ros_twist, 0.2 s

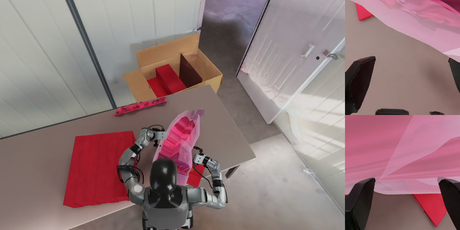R 291 -138 81, 57 79 -23, 76 -39 52, 67. L 371 52 86, 21 -46 -86, -97 3 -25, 81. Camera -149 -13 1171, 55 -1 -84, 1 -100 2

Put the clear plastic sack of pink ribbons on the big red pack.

right_twist: {linear: {x: -0.052, y: 0.063, z: -0.018}, angular: {x: -0.32, y: -0.67, z: 0.76}}
right_gripper: {position: 0.076}
left_twist: {linear: {x: -0.131, y: 0.017, z: -0.021}, angular: {x: -0.16, y: 0.11, z: -0.86}}
left_gripper: {position: 0.082}
